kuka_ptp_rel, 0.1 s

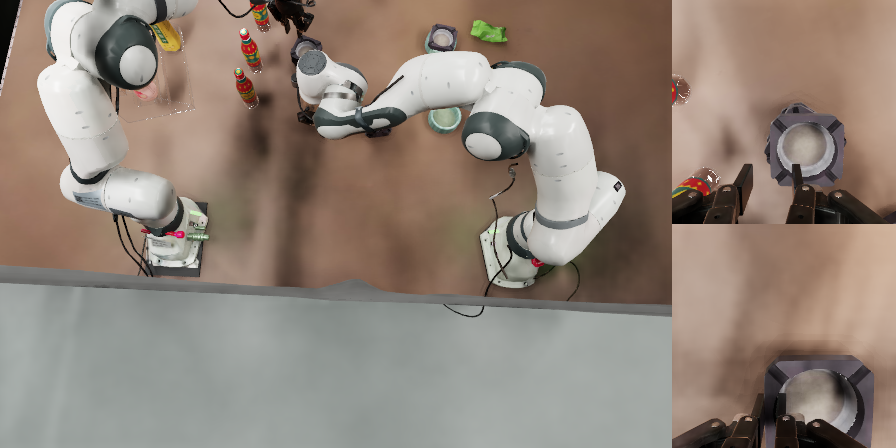R joints 49 47 16 -87 -17 131 55, 334 98 29, 0 -1 -100, 25 -97 1, 12. L joints -9 29 -25 -98 15 125 -21, 575 188 155, 0 -1 -100, -33 -94 1, 36. Camera -202 12 1210, 18 1 -98, 6 -100 0

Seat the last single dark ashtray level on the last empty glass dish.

R: PTP_REL {A1 -0.17, A2 -1.03, A3 0.19, A4 -0.50, A5 0.28, A6 -0.61, A7 -0.13}
R: GRIP(0.0)
L: GRIP(35.4)
